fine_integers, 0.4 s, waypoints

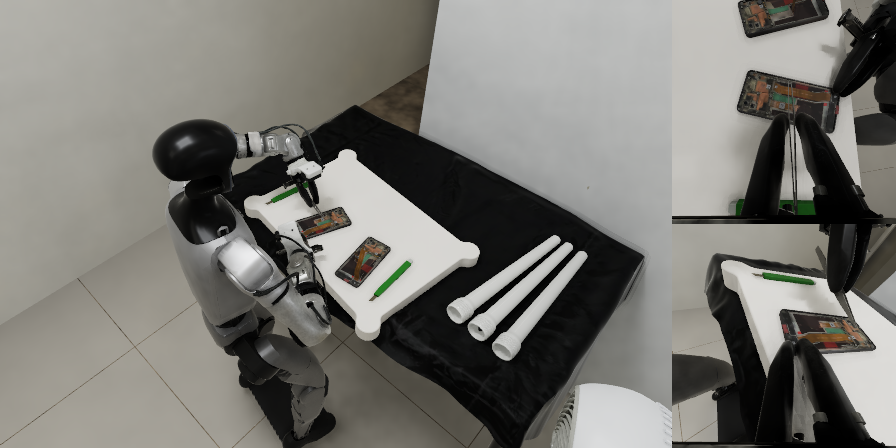R 230 63 56, 48 79 -38, 87 -38 31, 0. L 313 119 100, 1 -62 -78, -100 -3 1, 6. Camera -189 -674 1015, 40 55 -73, 81 -59 0
22990,6309,5589,-18117,-14753,-14828,0,31334,11867,9996,18610,-18039,6426,570

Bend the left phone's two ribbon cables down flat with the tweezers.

23025,6035,5199,-18374,-14873,-14616,0,35228,7026,9144,22137,-13858,9273,0
